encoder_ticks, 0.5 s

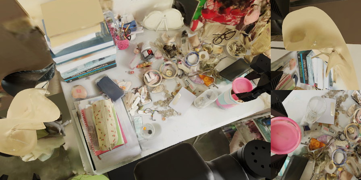R joints -78 -135 65 -145 -60 63 51, 205 -472 195, 20 13 -97, 56 -83 0, 85. L joints 28 6 77 -137 24 43 -79, 260 452 217, 89 -36 -28, -36 -93 4, 108. Camera 168 38 991, 25 -11 -96, -41 -91 0
1166,507,2792,403,1360,2766,2631,85,2361,2121,2922,484,2325,2538,1153,108

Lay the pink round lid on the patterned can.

1158,452,2882,373,1401,2704,2609,70,2361,2121,2922,484,2325,2538,1153,108
